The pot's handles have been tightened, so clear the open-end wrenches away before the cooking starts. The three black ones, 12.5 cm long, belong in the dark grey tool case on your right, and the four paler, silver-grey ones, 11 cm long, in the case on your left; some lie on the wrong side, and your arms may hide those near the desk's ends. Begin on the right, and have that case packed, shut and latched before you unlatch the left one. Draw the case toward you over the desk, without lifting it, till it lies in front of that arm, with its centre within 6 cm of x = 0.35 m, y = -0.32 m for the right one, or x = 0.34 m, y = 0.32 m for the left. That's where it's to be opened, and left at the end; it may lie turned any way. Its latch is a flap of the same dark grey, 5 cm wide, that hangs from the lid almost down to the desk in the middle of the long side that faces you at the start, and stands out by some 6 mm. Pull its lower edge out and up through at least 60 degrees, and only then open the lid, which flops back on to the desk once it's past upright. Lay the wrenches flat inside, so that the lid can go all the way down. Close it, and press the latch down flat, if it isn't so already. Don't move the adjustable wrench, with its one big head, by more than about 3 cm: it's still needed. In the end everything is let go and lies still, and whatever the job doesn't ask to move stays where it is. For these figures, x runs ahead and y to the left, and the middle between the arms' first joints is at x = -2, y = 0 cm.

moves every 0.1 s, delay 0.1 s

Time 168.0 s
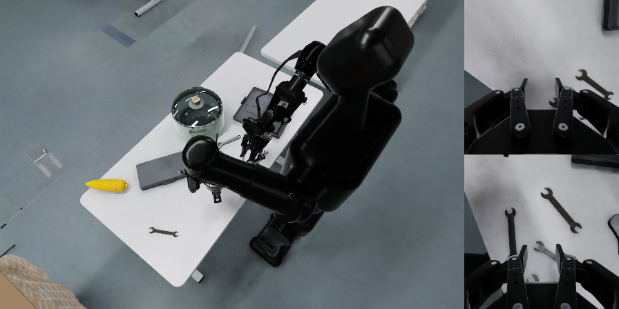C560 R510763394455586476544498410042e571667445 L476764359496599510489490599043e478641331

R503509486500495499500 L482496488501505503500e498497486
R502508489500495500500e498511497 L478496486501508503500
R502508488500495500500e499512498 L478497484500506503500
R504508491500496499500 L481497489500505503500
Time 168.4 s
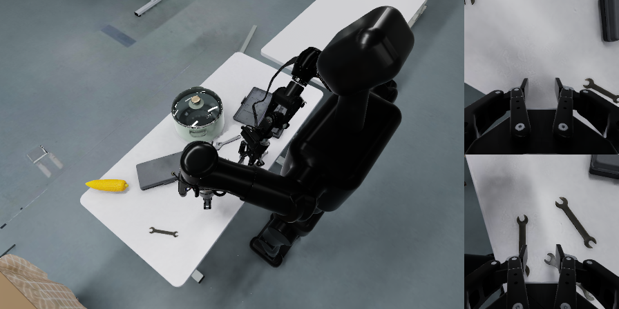C560 R508764388455585473550499414042e569670442 L469763353493599511500489599043e477639326

R504507493500497499500 L486498492500504502500
R505505497 L488498493501504502500
R505504499 L490498493501503502500
R505504500e503505502 L491498494500502502500
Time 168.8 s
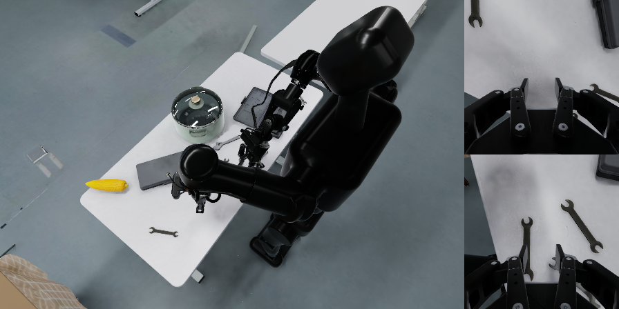C560 R508765386456585472552499415042e568673442 L463762350490599512507489599043e477638324

R505504500e504507503 L493498496
R506506501 L493498496500502501500
R506505501 L492499496501503501500
R503502500 L492499496501502501500
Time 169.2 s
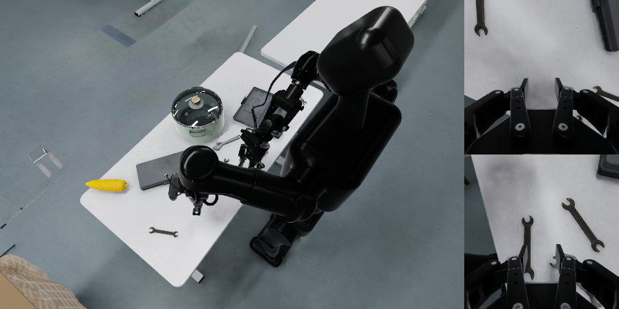C560 R509766386456585472552499415042e569674442 L461762349489599512511489599043e477637322

R502501500 L495499496
L498499498
Re503505502
Re503505502
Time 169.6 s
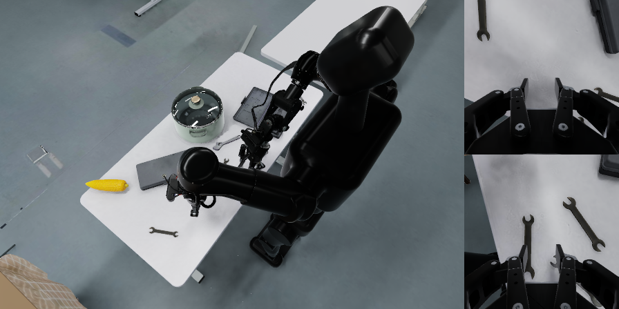C560 R509766386457585472553499415042e569674442 L459761348489599513512488599043e477637321

hold
hold
hold
R498505490
R496510480
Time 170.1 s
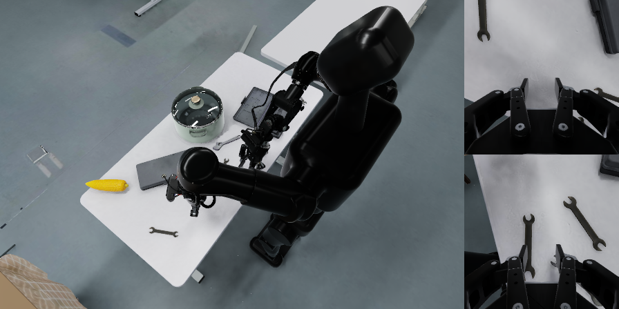C560 R509767386457586472553499415042e569676442 L459761348489598513512488599043e477637321

R496518476
R497525479
R500522487e501525490
R501516493e505521496
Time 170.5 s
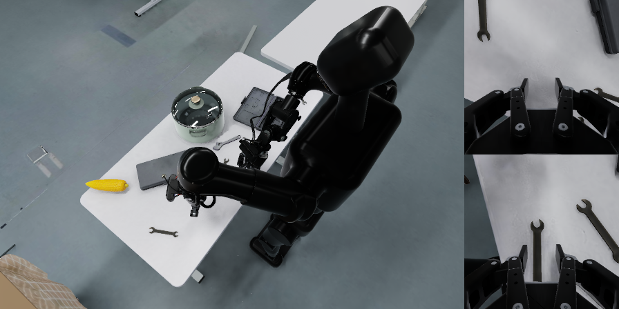C560 R507774378456585472553499415042e566682437 L459761348489598513512488599043e477637321

R501511498
R501507499
R500503499500500500460
R500502500500500500460
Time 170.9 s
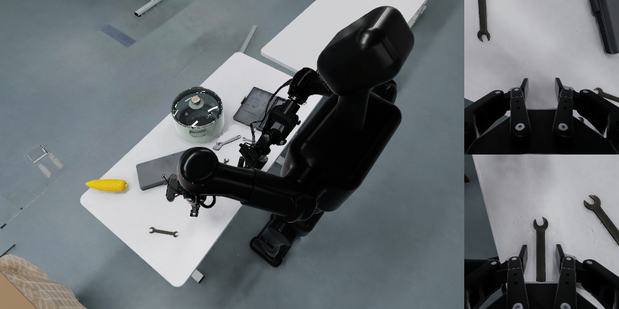C560 R507778377457585471553498415035e567687436 L459761348489598513512488599043e477637321

R500501500500499500472
R500501500500499500488
R500501501500500500488e503504501
R500501501501500500488
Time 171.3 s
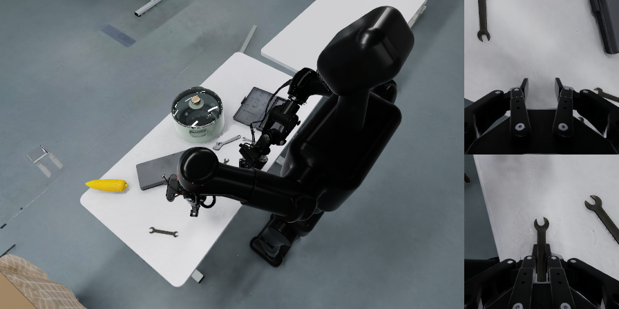C560 R507778377457585471554498416012e567687436 L459761348489598513512488599043e477637321

R501488501
R501476501
R497468501
R497468502
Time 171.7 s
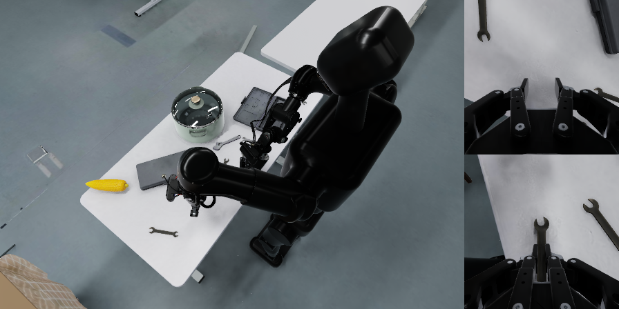C560 R508772377458586471553498415012e568685437 L459761348489598513512488599043e477637321

R497480502e505495507
R497492502e504503503
hold
hold
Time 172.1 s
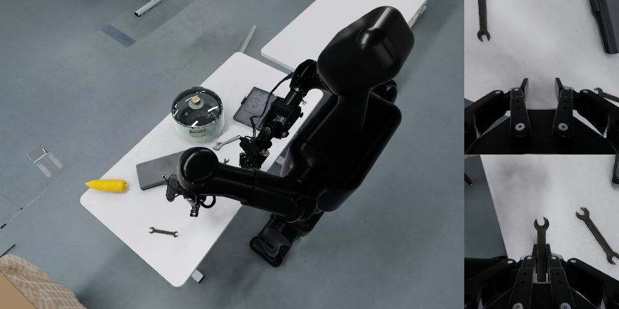C560 R508766377457586472553499415012e569682440 L459761348489598513512488599043e477637321

R499499499
R499499499
R499499500
hold
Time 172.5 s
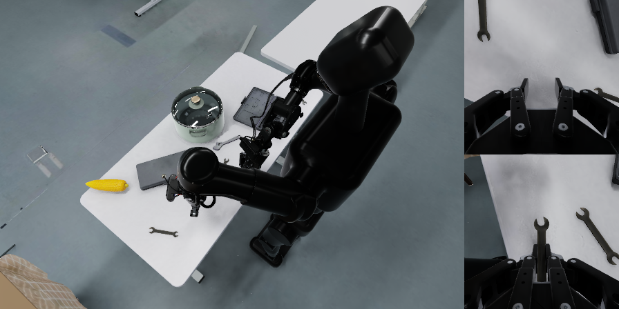C560 R507766377457586472553499415012e569682440 L459761348489598513512488599043e477637322

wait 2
R504500509 L505499510500494499500
R509500518500501500490 L509498520500487497500
R514500528 L511497524500487496500
R516500532500502500490 L510498521500488497500
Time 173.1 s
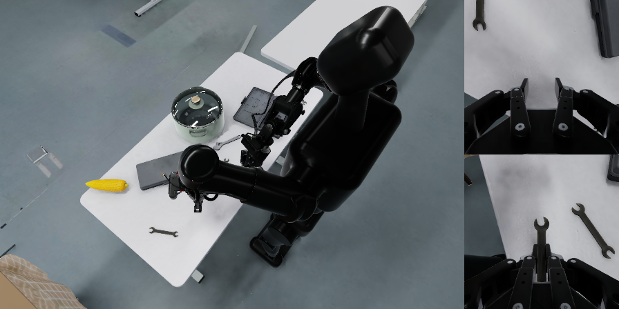C560 R510765382457585472553499415012e572681443 L461761352490599512499488599043e477637324

R515500534 L509499519501488498500
R516500534500503499490 L509500518501489497500
R516500535 L509501517500489497500
R516500536 L509501518500489497500
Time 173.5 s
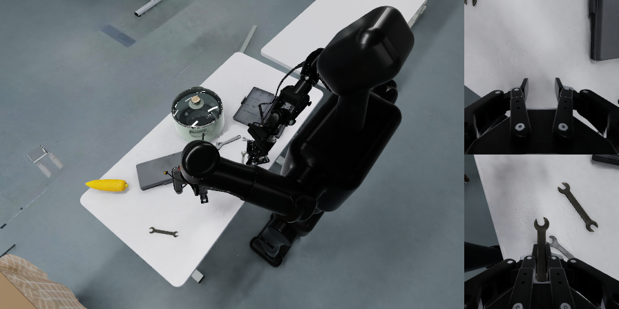C560 R517765394456586472551498414012e581678450 L465760359492599511481488597043e477638327

R510499525 L507501511500494498500
R510499524501502500490 L507501511500493498500
R513499528500502501490 L509502514500489497500
R516500536 L510502518500489497500
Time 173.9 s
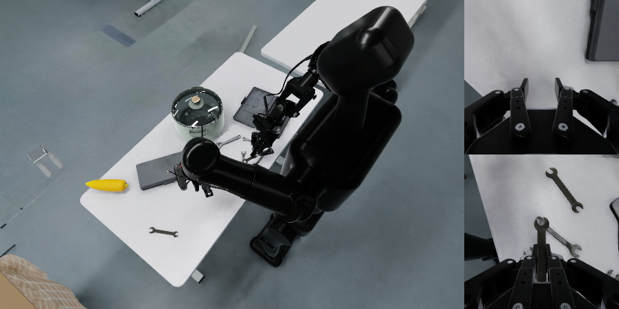C560 R522765404456585473550498414012e588674454 L468760364494599510467488594043e478640330

R511500524 L507502511500493498500
R511500524501503500490 L507503512500493498500
R513499529 L509504515500490497500
R516499535500502499490 L511504518500489496500
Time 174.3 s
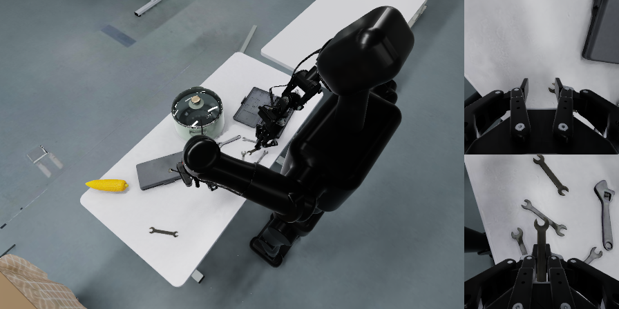C560 R527765414455585473549498413012e596671457 L470761370496599510454489588043e478642333

R509499525 L507503511500493497500
R510499525501502500490 L507503512500493498500
R514499529 L509505515500490497500
R516500537501503500490 L512506519500489497500
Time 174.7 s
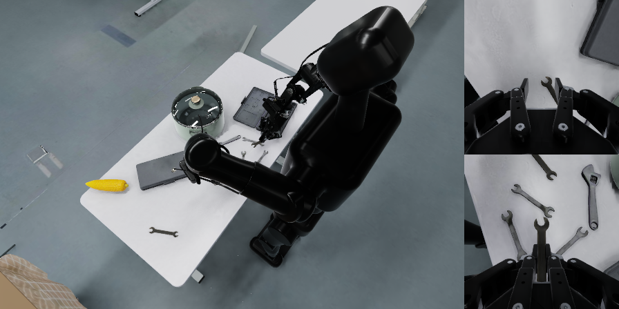C560 R533765425455585474548498412012e603668459 L473762375498599510443491581043e478644336

R509499525e516498502 L508504511500493498500
R511499524 L508505512500493498500
R515500528500502500490 L509506515500489497500
R517501536501503500490 L512507519501489496500
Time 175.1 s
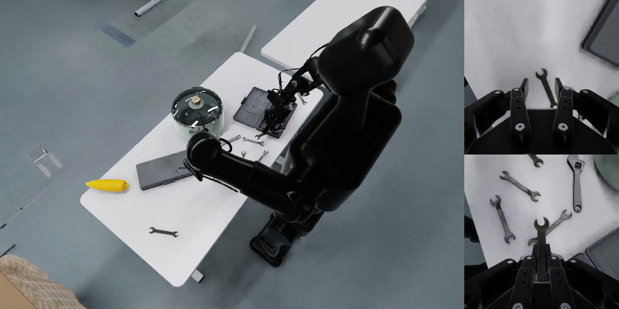C560 R538764435454585475546498411012e610666459 L476764381500600510432493573043e478648339

R511501523 L508505512500494497500
R512501523 L508506511500493498500
R515500528500502500490 L510508515500489497500
R518500536500503499490 L512509518500489496500
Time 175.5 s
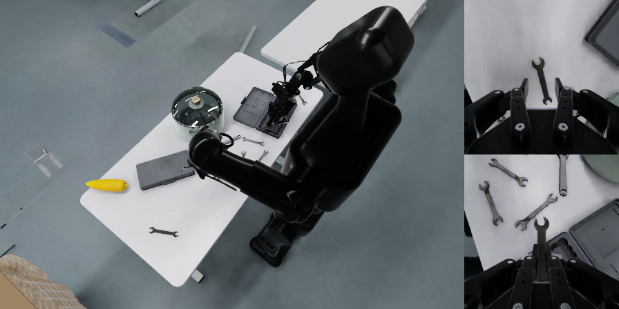C560 R543764446454585476544499410012e614664459 L479766387502599511422495563043e479652342

R512500523 L508506512500493498500e506506512
R511501523501502500490 L508506511500494498500e506505511
R515502527 L507507513500492498500
R519503535500502499490 L509509515500490497500
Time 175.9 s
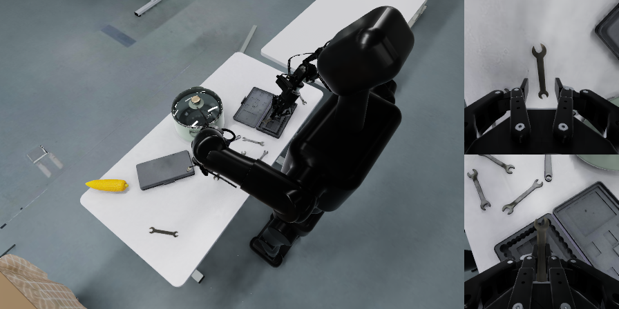C560 R548764456453585477543499410012e617664459 L482769392504599511415497552043e481655346

R515511528 L507506508500494498500
R510520521501502500490 L504503502
R506521507 L503501500
R504516500 L503500500e504496505
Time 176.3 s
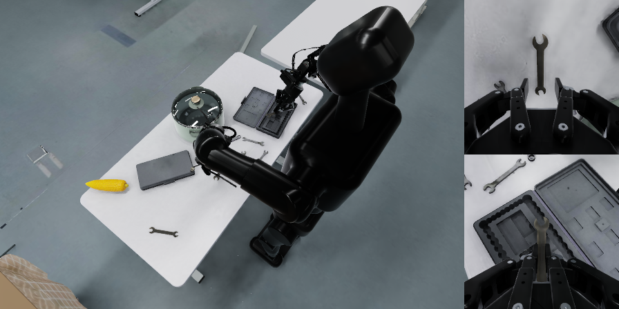C560 R554768467453585478541499409012e617667459 L484771395504599512411498546043e482658348

R501508499499500500514 L503500500e504496505
R500503500500500500513e494499500
R500501499500500500510e495497500 L502501499
R497499500
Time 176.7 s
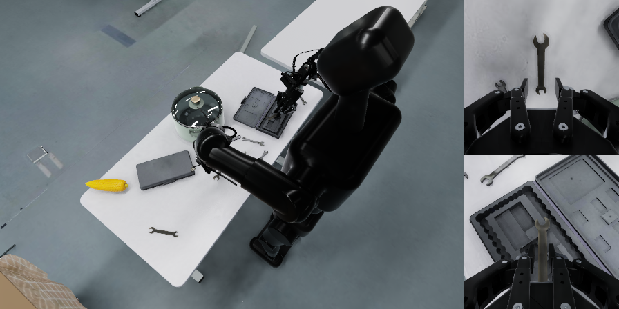C560 R555772466453586478540499408023e616669459 L484771395505599512411499546043e483657349

R498499500
hold
hold
R500491500
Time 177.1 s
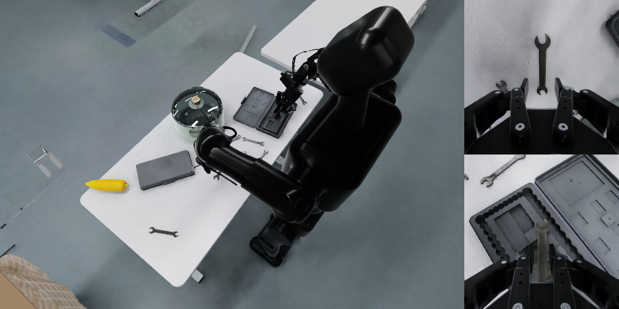C560 R554772466453585478540499409024e615669459 L485771395505599512411499546043e483657349

R500484500
R500482502
R500489502
R500492501
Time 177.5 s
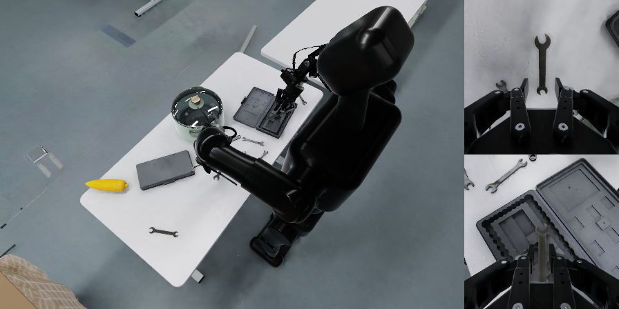C560 R554766466453585478541499409024e617665459 L485771395505599512411499546043e483657349

R501492500
R501491500
R501492501e498490500
R500492501e497490500 Le503497504
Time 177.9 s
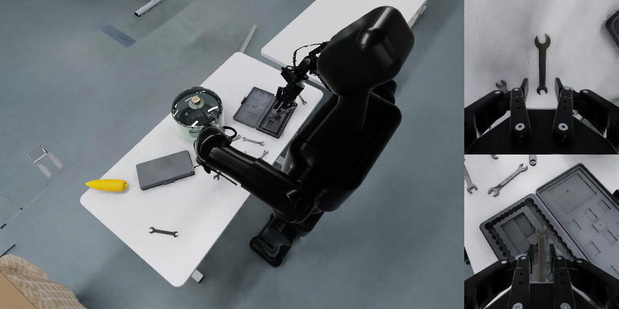C560 R555763466453585478540498409024e618663459 L485771395505599512411499546043e483657349

R497490501 Le503496504
R498492500
R501496501
hold
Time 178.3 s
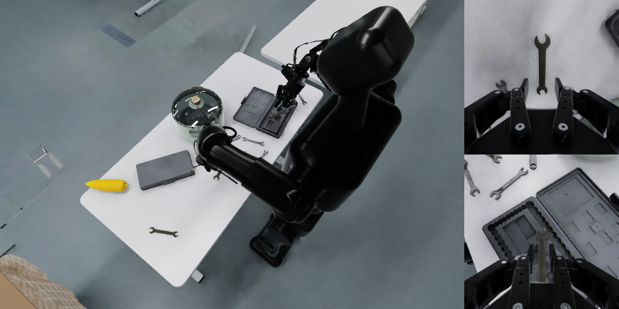C560 R554760466453585478541499409024e618660459 L485771395505599512411499546043e483657350

hold
hold
hold
hold
